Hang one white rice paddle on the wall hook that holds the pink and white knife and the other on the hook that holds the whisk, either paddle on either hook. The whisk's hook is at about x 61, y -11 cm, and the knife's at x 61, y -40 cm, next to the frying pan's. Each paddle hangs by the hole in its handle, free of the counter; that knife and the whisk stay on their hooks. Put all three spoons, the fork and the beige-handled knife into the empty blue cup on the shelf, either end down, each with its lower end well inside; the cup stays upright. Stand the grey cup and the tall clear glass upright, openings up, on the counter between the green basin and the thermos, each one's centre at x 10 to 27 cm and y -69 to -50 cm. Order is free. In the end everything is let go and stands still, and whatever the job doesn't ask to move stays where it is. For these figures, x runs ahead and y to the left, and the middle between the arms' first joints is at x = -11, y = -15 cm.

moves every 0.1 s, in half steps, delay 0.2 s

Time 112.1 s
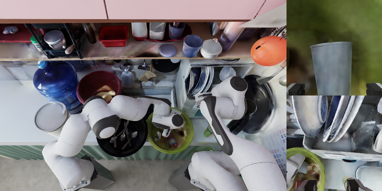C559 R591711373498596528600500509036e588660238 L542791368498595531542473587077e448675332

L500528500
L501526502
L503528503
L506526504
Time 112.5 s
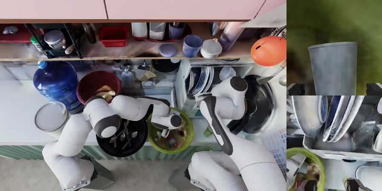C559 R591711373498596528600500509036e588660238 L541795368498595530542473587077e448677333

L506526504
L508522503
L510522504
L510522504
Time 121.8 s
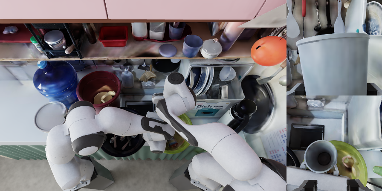C559 R534720372505599511600494503036e583647260 L529752378518515597598502481064e439657313

R462518512485504495500 L513508495517510499500
R469514513488504497500 L512508493514510498500
R475510513490504496500 L512506493513510499500
R481508512491504495500 L512506493512510497500
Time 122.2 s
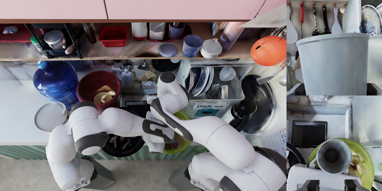C559 R526724373506600505600494502031e581645267 L529753379521507598598507479064e441659313

R484506513491504495500 L510506493512510497500
R486506513491502495500 L510506493510508498500
R487506514493502494500 L510508493510508498500
R491504515493502494500 L509508492507508497500
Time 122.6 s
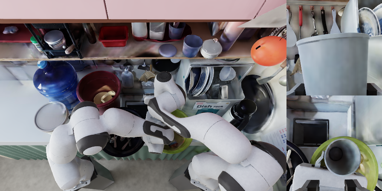C559 R523726373506600503600494501031e580644271 L529753379522504597597509478064e442659313

R495500515495502493500 L511506491507508497500
R502498514495502493500 L511506491505508496500
R504496516498502494500 L511504491505508496500
R506496515498502494500 L508506492503506497500
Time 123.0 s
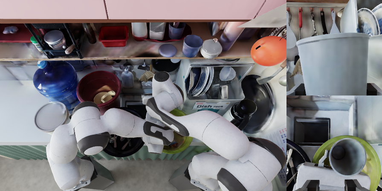C559 R521727373506600502600494501031e580644273 L529753379523502597597510477064e443660313

R507494512498502494500 L504504494
R507496510496502495500
R505498507
R502498504
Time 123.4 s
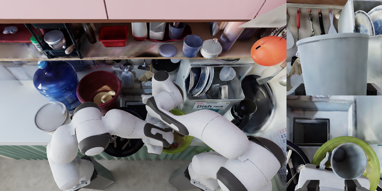C559 R522727374507600502600493500031e579643275 L530754378525500597596509475064e443660313

hold
hold
hold
hold
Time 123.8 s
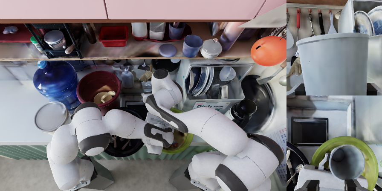C559 R522726375508600500600492500031e579643276 L530754378525500597596509475064e443661313

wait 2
R502524504
R502548510
R502548510
R500560515
R499562518
